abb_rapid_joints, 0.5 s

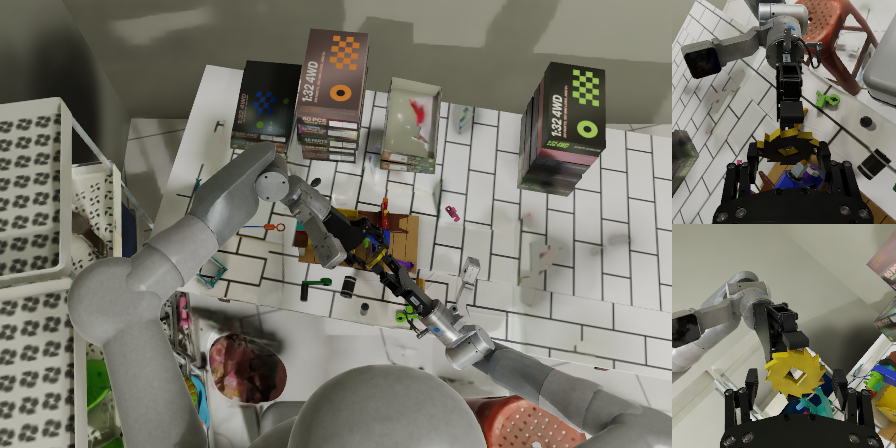R joints 32 51 -83 -97 112 -34 44, 412 -46 200, 58 72 37, 66 -16 -73, 68. L joints -94 23 111 -64 -47 -46 -63, 429 -24 214, -33 -73 -60, -48 68 -56, 54. Camera 68 54 1236, 38 -1 -93, 2 -100 2
T_ROB_R: MoveAbsJ [31.8,51.1,-82.6,-96.6,111.9,-33.7,43.6], vmax, fine, tool0;
T_ROB_R: g_MoveTo 67.8;
T_ROB_L: MoveAbsJ [-93.8,23.1,110.9,-64.2,-46.6,-45.7,-62.8], vmax, fine, tool0;
T_ROB_L: g_MoveTo 53.8;

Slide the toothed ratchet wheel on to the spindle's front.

T_ROB_R: MoveAbsJ [32.4,50.6,-82.5,-96.5,111.7,-33.3,42.6], vmax, fine, tool0;
T_ROB_R: g_MoveTo 41.4;
T_ROB_L: g_MoveTo 41.7;
